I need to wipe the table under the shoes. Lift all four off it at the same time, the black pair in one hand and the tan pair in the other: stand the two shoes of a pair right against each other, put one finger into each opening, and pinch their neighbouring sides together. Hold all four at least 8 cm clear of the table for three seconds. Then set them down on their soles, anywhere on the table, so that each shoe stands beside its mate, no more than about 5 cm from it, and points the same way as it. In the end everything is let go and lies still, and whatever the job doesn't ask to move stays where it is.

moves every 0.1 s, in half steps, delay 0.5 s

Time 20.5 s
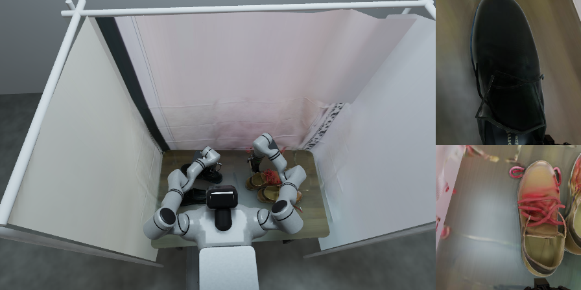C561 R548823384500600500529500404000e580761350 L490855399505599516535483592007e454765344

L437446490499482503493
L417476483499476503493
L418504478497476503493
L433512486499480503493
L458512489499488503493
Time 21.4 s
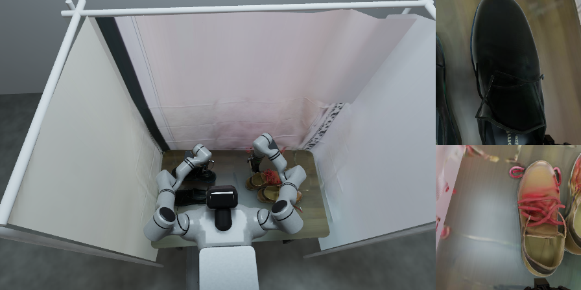C561 R548823384500600500529500404000e580761350 L476843394503599515518485597007e439766343

L496498501
L496498501
L496498501
L496500501
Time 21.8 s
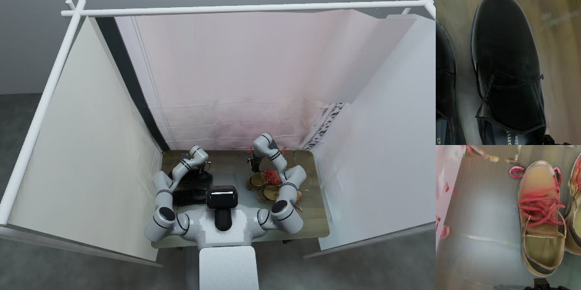C561 R548823384500600500529500404000e580761350 L473844393502599514515486598007e436767342

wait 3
L499508496
L497516491
L499528479
L501538474
L501536474500502500493
L501530478
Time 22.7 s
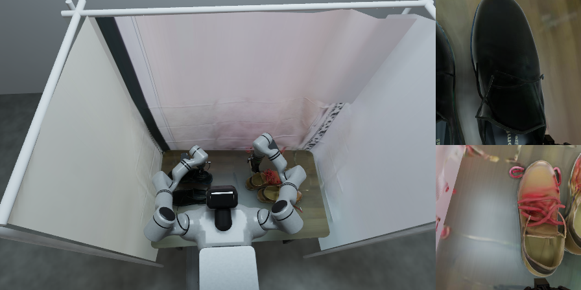C561 R548823384500600500529500404000e580761350 L472845393501599515515485598007e435768341

L504524482e487504492
L503520484e486500496
L500510494
L499508496
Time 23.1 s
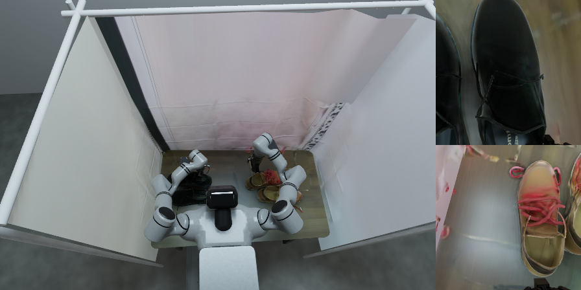C561 R548823384500600500529500404000e580761350 L471850389501599515515485598007e434771339

L501504497
L503502497
L503502497
hold
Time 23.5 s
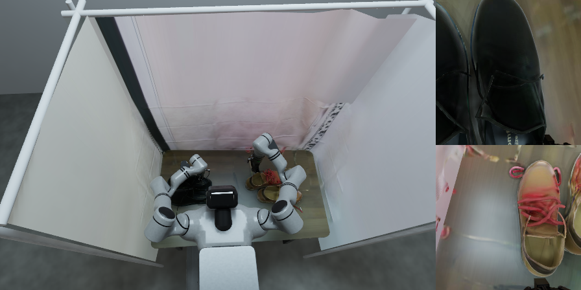C561 R548823384500600500529500404000e580761350 L471855386501599515516485598007e433772337

hold
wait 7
R500500500500498500540 L501500497499500498540
R500500500500498500540 L501500497499500498540
R500500500500500500535 L501500502500500500540
